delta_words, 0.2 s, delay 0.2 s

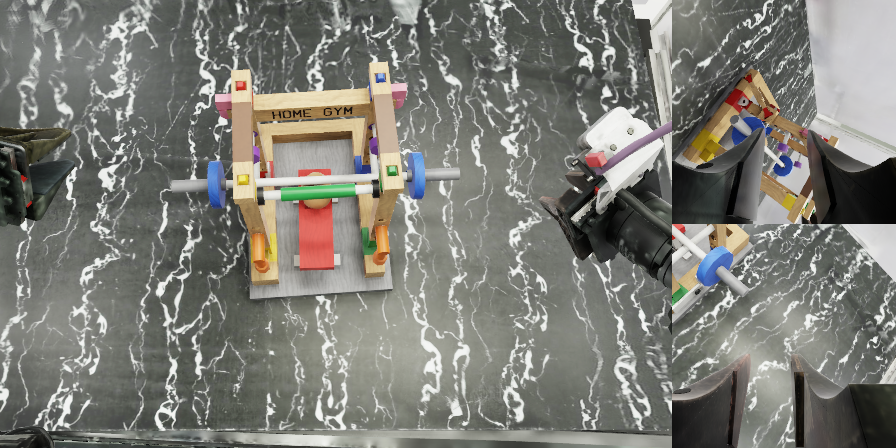R 242 555 242, -47 46 75, 73 -27 63, 31. L -281 546 279, 14 57 81, 16 -82 55, 31. Camera 803, 2 94 34, 100 -2 0

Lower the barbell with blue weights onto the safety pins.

done
